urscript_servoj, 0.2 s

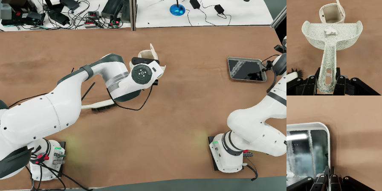R joints -39 56 -8 -72 24 109 -48, 530 -951 25, 3 38 -93, -12 -92 -38, 6. L joints 40 -23 -105 -113 -1 132 -57, 295 -46 310, 44 -7 -90, -16 -99 0, 28. Camera -173 -12 1133, 43 -3 -90, -4 -100 1
servoj([-0.6884, 0.9773, -0.1441, -1.2516, 0.4154, 1.9054, -0.8454]) # right
rq_move(236) # right
servoj([0.7013, -0.3956, -1.8338, -1.9661, -0.0150, 2.2997, -1.0008]) # left
rq_move(170) # left

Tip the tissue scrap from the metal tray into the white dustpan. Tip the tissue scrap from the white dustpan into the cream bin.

servoj([-0.6954, 0.9980, -0.1389, -1.2274, 0.4389, 1.9117, -0.8370]) # right
rq_move(255) # right
servoj([0.7013, -0.3972, -1.8333, -1.9659, -0.0155, 2.2997, -1.0008]) # left
rq_move(254) # left
